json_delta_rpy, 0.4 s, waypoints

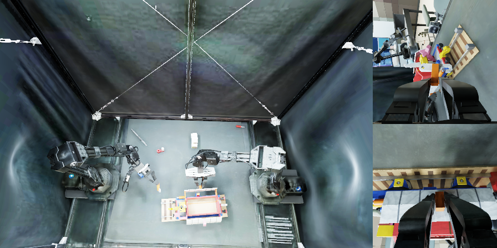R -24 -82 89, -50 -5 -86, 9 -100 0, 12. L -24 144 152, -66 -64 -39, 27 27 -92, 11. Camera -229 15 1235, 45 -1 -89, 2 -100 2

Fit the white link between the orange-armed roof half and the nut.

{"right": {"rotation": {"roll": 0.0, "pitch": -0.1, "yaw": 0.0}, "grip": 0.00}, "left": {"position": {"x": -48.7, "y": -52.8, "z": -12.6}, "rotation": {"roll": -11.5, "pitch": -7.8, "yaw": -7.0}, "grip": 0.00}}
